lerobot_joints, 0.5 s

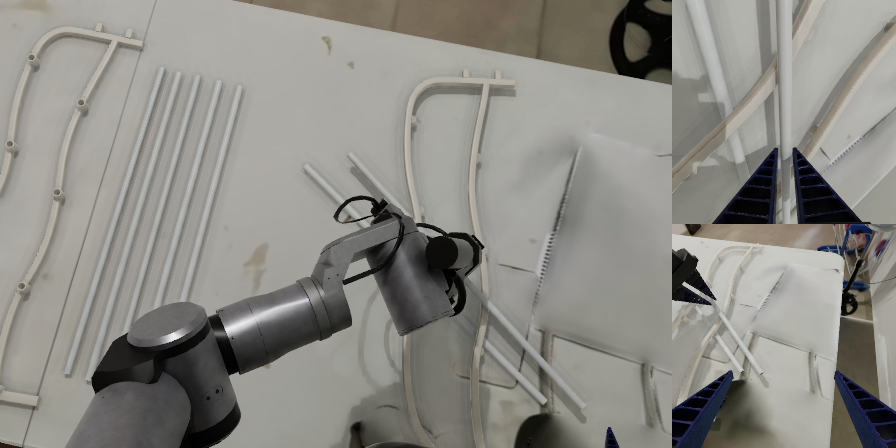R joints 50 -54 1 -132 -18 9 -68, 246 -318 152, 80 21 -56, 25 -97 -1, 103. L joints -50 11 -51 -66 33 60 -19, 424 -66 30, 31 -25 -91, 73 -55 40, 17. Camera 134 47 1162, 27 6 -96, 21 -98 0
{"right_j1.pos": 49.7, "right_j2.pos": -54.3, "right_j3.pos": 0.8, "right_j4.pos": -132.1, "right_j5.pos": -18.1, "right_j6.pos": 8.6, "right_j7.pos": -68.2, "right_grip.pos": 100, "left_j1.pos": -50.2, "left_j2.pos": 10.9, "left_j3.pos": -51.0, "left_j4.pos": -66.3, "left_j5.pos": 32.8, "left_j6.pos": 59.9, "left_j7.pos": -18.8, "left_grip.pos": 16}

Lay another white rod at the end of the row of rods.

{"right_j1.pos": 49.7, "right_j2.pos": -54.3, "right_j3.pos": 0.8, "right_j4.pos": -132.1, "right_j5.pos": -18.1, "right_j6.pos": 8.6, "right_j7.pos": -68.2, "right_grip.pos": 100, "left_j1.pos": -51.1, "left_j2.pos": 11.5, "left_j3.pos": -52.5, "left_j4.pos": -66.7, "left_j5.pos": 33.3, "left_j6.pos": 59.7, "left_j7.pos": -20.0, "left_grip.pos": 0}
